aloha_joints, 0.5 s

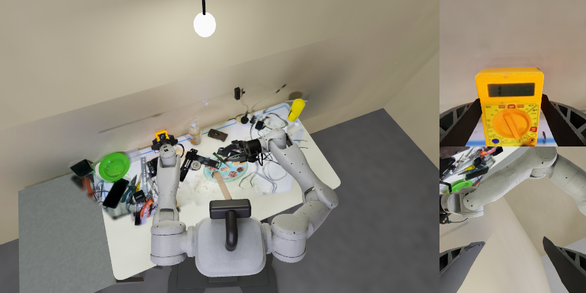R joints -44 -44 41 -87 -112 -34 -72, 377 -9 332, -24 97 -3, -83 -19 53, 82. L joints 70 -77 -86 -75 -23 33 23, 631 343 86, 81 31 -51, 33 -94 -5, 68. Camera -109 42 1313, 48 -3 -88, -4 -100 1
[1.230, -1.348, -1.505, -1.310, -0.395, 0.582, 0.403, 0.83, -0.769, -0.768, 0.723, -1.515, -1.960, -0.599, -1.260, 0.99]

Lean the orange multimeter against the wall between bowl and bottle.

[1.220, -1.345, -1.501, -1.288, -0.392, 0.570, 0.394, 0.33, -0.769, -0.768, 0.723, -1.515, -1.960, -0.599, -1.260, 1.00]
